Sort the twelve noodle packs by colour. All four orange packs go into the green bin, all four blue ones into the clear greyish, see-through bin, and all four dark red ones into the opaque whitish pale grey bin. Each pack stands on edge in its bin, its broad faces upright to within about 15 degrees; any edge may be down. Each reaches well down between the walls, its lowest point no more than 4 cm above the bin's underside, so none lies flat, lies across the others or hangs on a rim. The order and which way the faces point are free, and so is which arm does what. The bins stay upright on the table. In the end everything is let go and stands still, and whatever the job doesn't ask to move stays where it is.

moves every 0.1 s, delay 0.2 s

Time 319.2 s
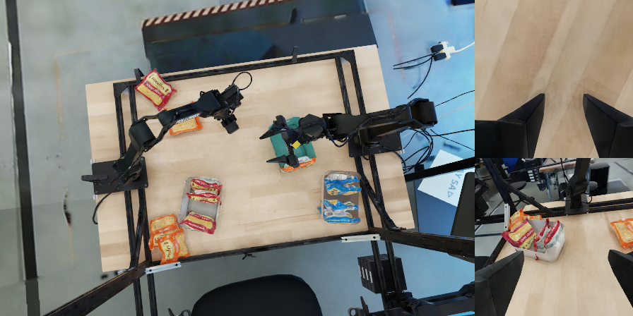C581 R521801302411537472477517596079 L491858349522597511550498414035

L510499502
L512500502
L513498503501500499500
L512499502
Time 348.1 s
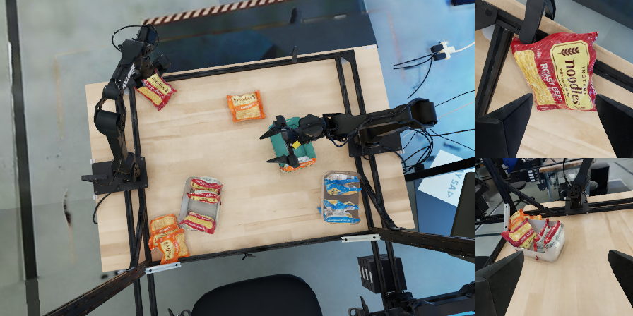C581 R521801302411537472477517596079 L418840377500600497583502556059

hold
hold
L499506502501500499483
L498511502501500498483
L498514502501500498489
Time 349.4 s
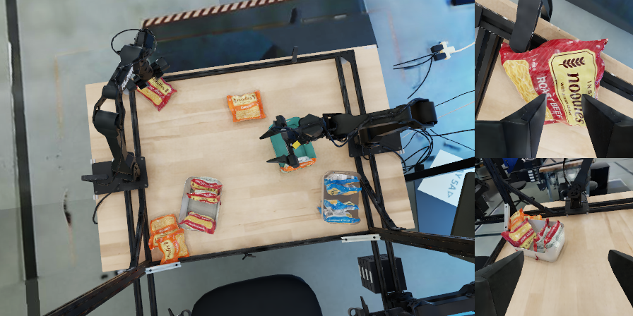C581 R521801302411537472477517596079 L416848379505600500582496557032

L499506501
L499506501500500499500
L499506501
L499503501
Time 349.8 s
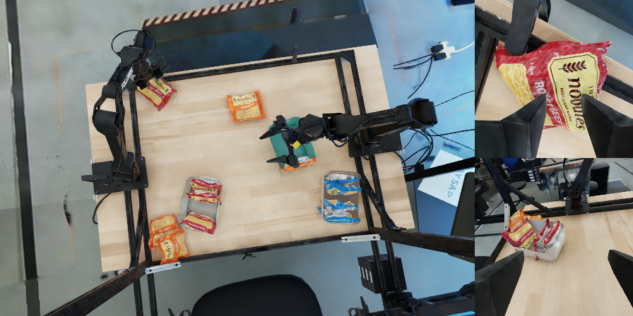C581 R521801302411537472477517596079 L416850379506600501582495557032

L500504500
L500504500
L499505500
L500505499
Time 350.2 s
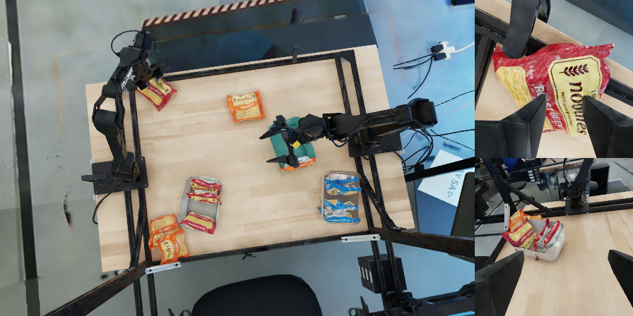C581 R521801302411537472477517596079 L416851379507600501582494557032

L499506499
L499506499
L500507499
L500506499
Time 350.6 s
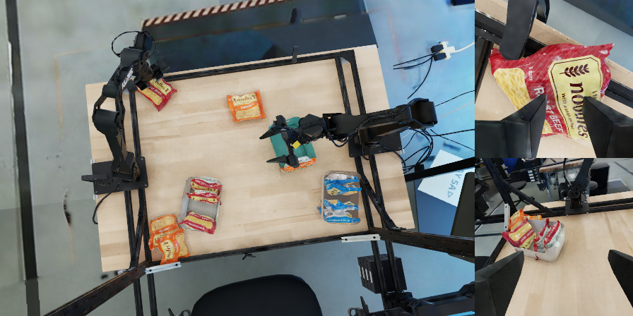C581 R521801302411537472477517596079 L416852379507600501582493557032

L499505499
L499504498
L499505498
L499505498
L500504498
L499505498
L500505498
L499505498
L499505498
L500505498
L499505498
L499505498
L499505498
L499505498
L499505498
L501505495
L504506491498500502500
L506507488497500503500
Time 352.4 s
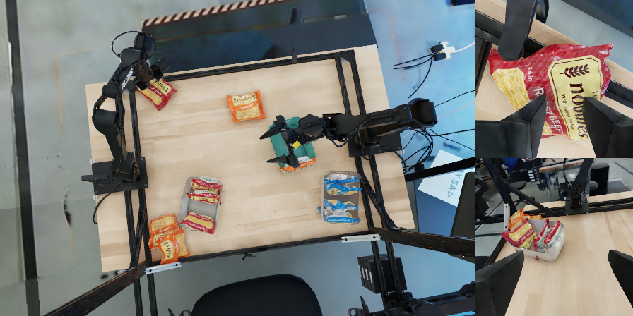C581 R521801302411537472477517596079 L416853380508600502582492557032

L508507485497500503500
L508507484497501503500
L505507487497500502500
L504506488497500502500
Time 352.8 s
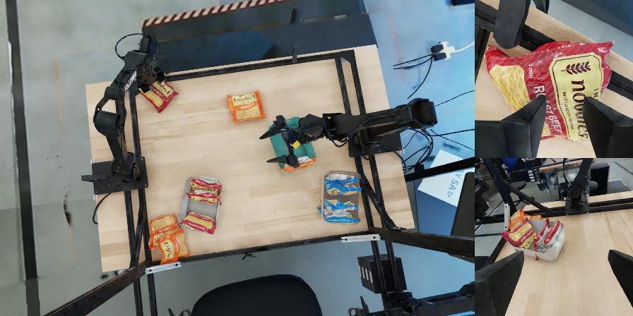C581 R521801302411537472477517596079 L419853377504600502582495557032

L506506485496500502500
L507506484496500502500
L505506487497500502500
L506505487
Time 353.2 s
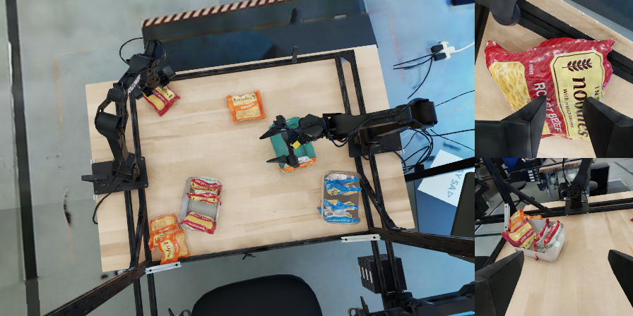C581 R521801302411537472477517596079 L421854373501600500582499557032

L507505485
L508503485
L506501490
L506501490
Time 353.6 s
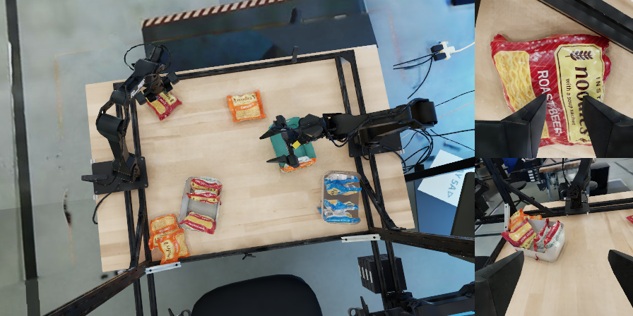C581 R521801302411537472477517596079 L424856367499600497583502556032

L507501488
L508501487
L506501490
L506501490
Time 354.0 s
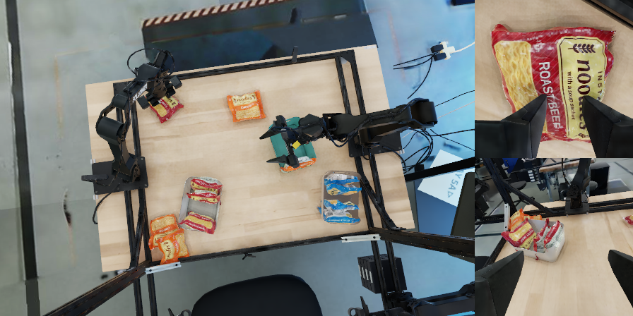C581 R521801302411537472477517596079 L426856363499600497583502556032

L508501488
L508502486
L506501489
L505501491
